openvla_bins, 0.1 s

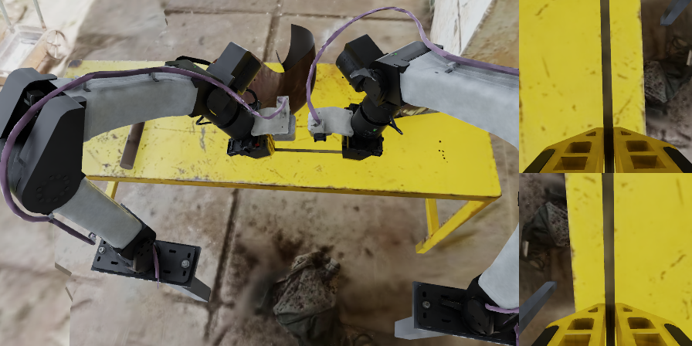R 176 -45 722, -13 42 90, 9 -89 44, 6. L 19 -51 743, 58 40 71, -9 90 -43, 5. Camera 728, -9 -44 -89

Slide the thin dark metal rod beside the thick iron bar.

128 128 128 128 128 128 69 128 128 128 128 128 128 0
